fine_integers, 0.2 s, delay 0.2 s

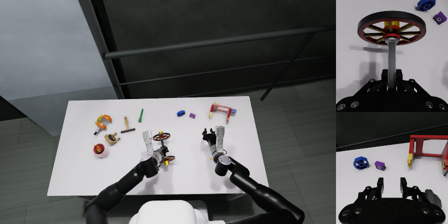R 502 -256 141, 89 5 -45, -3 -99 -15, 27. L 428 5 107, 58 -27 -77, 12 -91 40, 12. Camera 50 -2 1277, 46 -3 -89, -6 -100 0
50235,-25601,14062,-25794,1575,-15718,2704,42785,504,10654,26394,3333,8146,1179

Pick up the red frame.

54217,-30439,14236,-27518,2472,-13722,2634,42509,799,10520,27744,1028,8397,0
